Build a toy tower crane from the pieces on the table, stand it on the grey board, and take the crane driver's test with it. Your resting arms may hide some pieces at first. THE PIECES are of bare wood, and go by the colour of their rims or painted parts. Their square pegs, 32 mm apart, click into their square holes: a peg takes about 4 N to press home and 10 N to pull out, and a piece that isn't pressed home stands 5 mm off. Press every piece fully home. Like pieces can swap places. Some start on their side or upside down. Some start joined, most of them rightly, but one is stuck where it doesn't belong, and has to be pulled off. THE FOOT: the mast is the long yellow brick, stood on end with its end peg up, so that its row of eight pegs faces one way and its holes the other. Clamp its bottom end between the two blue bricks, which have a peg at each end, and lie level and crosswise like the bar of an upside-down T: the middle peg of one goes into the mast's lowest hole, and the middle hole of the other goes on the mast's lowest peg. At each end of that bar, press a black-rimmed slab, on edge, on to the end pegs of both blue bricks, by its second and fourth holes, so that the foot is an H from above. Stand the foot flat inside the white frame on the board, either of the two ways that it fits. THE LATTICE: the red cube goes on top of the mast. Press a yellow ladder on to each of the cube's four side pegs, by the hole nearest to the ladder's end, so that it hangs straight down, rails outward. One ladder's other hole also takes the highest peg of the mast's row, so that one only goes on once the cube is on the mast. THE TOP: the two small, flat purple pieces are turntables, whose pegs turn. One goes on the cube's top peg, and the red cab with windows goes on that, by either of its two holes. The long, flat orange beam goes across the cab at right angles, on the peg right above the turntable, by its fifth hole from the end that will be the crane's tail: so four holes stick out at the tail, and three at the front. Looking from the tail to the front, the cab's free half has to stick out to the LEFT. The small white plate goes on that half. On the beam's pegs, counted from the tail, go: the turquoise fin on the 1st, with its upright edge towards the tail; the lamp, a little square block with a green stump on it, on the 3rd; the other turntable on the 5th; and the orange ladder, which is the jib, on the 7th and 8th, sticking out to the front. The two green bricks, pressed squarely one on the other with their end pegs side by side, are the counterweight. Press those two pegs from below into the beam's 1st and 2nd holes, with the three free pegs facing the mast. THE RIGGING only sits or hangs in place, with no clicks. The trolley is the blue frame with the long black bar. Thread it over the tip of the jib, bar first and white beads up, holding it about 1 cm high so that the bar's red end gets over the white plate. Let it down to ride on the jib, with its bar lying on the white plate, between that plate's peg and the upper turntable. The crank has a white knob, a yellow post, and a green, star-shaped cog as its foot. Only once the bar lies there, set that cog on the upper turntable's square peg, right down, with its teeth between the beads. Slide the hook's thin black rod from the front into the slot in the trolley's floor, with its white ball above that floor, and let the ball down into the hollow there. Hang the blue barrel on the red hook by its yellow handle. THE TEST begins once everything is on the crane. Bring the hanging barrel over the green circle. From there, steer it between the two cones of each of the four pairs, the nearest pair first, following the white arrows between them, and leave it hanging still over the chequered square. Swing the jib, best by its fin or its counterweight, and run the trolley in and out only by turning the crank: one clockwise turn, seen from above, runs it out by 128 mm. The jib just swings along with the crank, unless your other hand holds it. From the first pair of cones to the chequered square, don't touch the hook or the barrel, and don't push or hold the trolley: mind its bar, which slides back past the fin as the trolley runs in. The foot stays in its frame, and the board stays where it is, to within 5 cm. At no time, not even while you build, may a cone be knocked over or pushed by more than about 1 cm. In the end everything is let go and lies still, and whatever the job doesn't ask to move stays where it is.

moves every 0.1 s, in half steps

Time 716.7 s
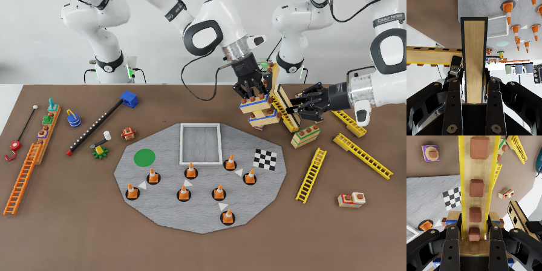C554 R554678410549575455576438479032e423590478 L568663397422557523471499404031e607584493

R506502498 L498502508
R506502498 L498500506
R506502498 L498498504
R506502500 L498498504
R506504500 L498496504
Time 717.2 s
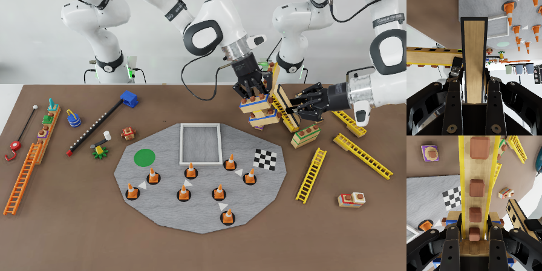C554 R554677410549575455575438479032e423590478 L568664398422557524471500404031e607584493

R506504500 L498496504
R506504500 L498498504
R506504500 L500498502
R506504500 L500498502
R512500498 L502496502
R516496499 L506496502
R520492497 L510496502
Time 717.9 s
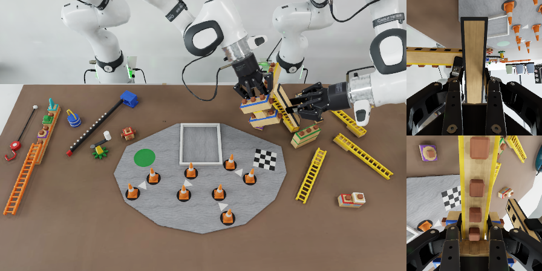C554 R554677409549575455575438478032e424591478 L568663398422557524470499404031e607584493

R522490499 L512498502
R520492501 L514500503
R518494503 L514500503
R512498504 L512500502
R510500506 L510498500
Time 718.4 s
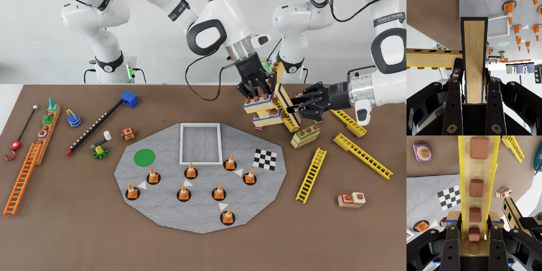C554 R556676408549575455575437478032e424591476 L568663398422557524470499404031e607584494

R508500506 L508498500
R506500506 L506498500
R506500504 L506498500
R504500502
hold
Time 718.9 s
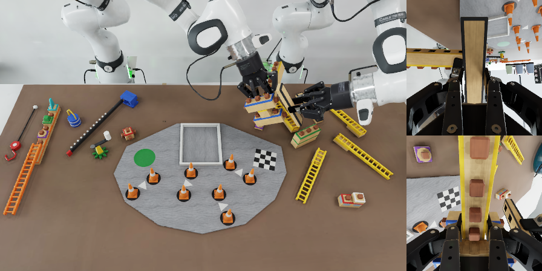C554 R557676409549575456575438479032e425592476 L569663398422557523471499404031e607584494

hold
hold
hold
L492494498486496497490
L486488495474492497490
L486490497470482499490
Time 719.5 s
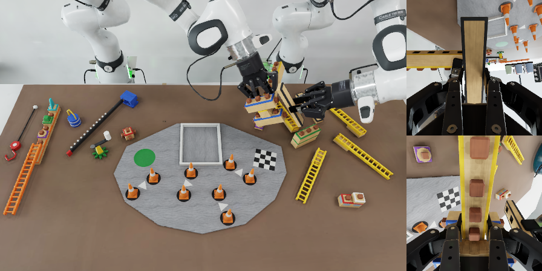C554 R557676409549575456575438479032e425592476 L570662398422560520471494405031e607583497

L482494503470474503490
L480496505474468507490
L478500505478468509490
L480502503484474509490
L480502497488480508490
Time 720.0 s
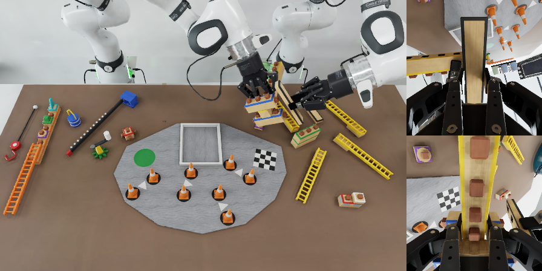C554 R557676409549575456575438479032e425592476 L569662400420560502483480403031e604580510

L480502491492486508490
L478502487494488506490
L477498485496490506490
L475496485496492506490
L477490485496492506490
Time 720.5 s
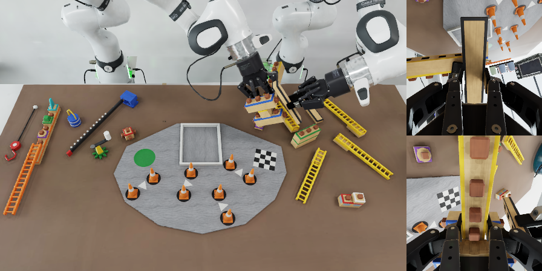C554 R557676409549575456575438479032e425592476 L568664401420560499485479403031e604580513

L477488485496492506490
L479486485496492506490
L479486485496490506490
L483492483498490506490
L485496481498490506490
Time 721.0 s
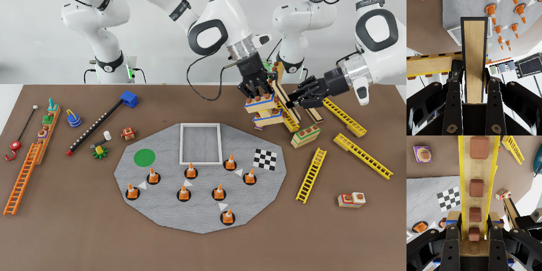C554 R557676409549575456575438479032e425592476 L568663401420560499485479403031e603580513

L489500482498490506490
L491502480498492506490
L491502480498492506490
L493502478498492506490
L493504476496492506490
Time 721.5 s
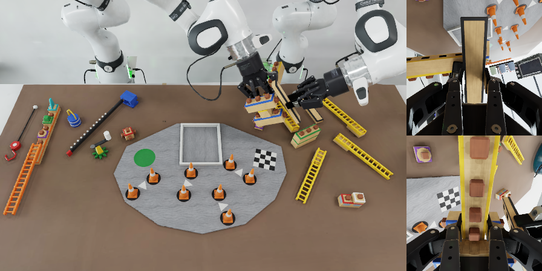C554 R557676409549575456575438479032e425592476 L568664402420560499485479403031e603580513

L495504476496492506490
L491500478498492506490
L487494477498492506490
L485490477498492506490
L483488477498492506490
L483488477498492506490
L483488477498492506490
L483488477498492506490
L483488477498492506490
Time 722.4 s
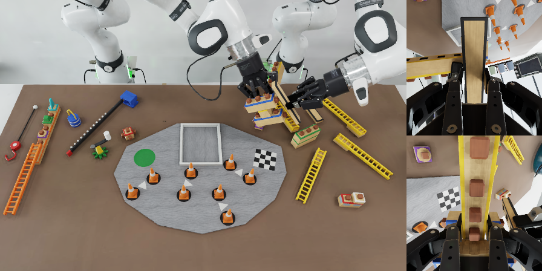C554 R557676409549575456575438479032e425592476 L567664401419559498487478403031e603580513

L487492481498494504490
L490496488
L494498492
L498500496
hold
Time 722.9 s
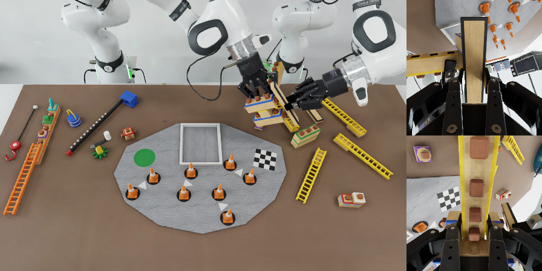C554 R557676409549575456576438479032e425592476 L566663399419558495489476403031e603580513

hold
L496504496
L494506492
L492504490
L490502488
